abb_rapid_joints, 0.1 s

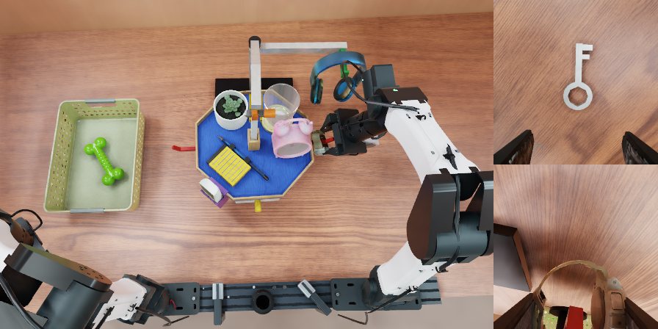R joints 3 106 75 -55 -30 84, 348 -157 103, 6 50 -87, -98 -12 -14, 52. L joints 61 90 59 -55 -13 -68, 101 515 88, -17 18 -97, 77 64 -1, 58. Camera 33 31 895, 32 0 -95, -2 -100 -1
T_ROB_R: MoveAbsJ [2.5,105.5,75.4,-55.2,-30.0,84.3], vmax, fine, tool0;
T_ROB_R: g_MoveTo 52.1;
T_ROB_L: MoveAbsJ [60.6,90.1,59.1,-54.5,-13.5,-68.4], vmax, fine, tool0;
T_ROB_L: g_MoveTo 57.6;

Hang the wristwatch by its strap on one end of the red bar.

T_ROB_R: MoveAbsJ [2.9,106.7,75.9,-55.8,-29.3,84.6], vmax, fine, tool0;
T_ROB_R: g_MoveTo 12.0;
T_ROB_L: g_MoveTo 58.4;
